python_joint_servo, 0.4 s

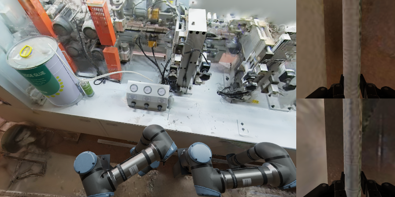R joints -179 -180 -97 15 120 17, 11 -817 162, 50 -12 -86, -83 21 -51, 31. L joints -152 -187 -106 44 113 46, 186 -110 162, 50 -12 -86, -83 21 -51, 30. Camera -181 -18 1687, 53 -3 -85, -8 -100 -1
right.servo_j([-3.124, -3.145, -1.691, 0.269, 2.088, 0.300])
right.gripper.move(0.031)
left.servo_j([-2.656, -3.261, -1.851, 0.774, 1.965, 0.804])
left.gripper.move(0.030)

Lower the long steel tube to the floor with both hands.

right.servo_j([-3.125, -3.225, -1.606, 0.268, 2.090, 0.300])
right.gripper.move(0.000)
left.servo_j([-2.658, -3.339, -1.759, 0.758, 1.966, 0.801])
left.gripper.move(0.000)
